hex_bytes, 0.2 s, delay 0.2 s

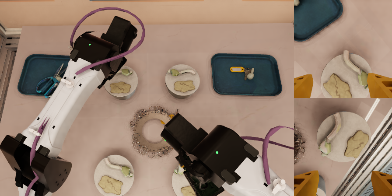R 114 609 36, 3 99 -10, 46 -10 -88, 59. L -139 621 348, -26 87 41, 64 -16 75, 60. Camera 773, -1 93 37, 100 1 0

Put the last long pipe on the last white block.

8008008008008008005B37FC7FD80D80080080059D
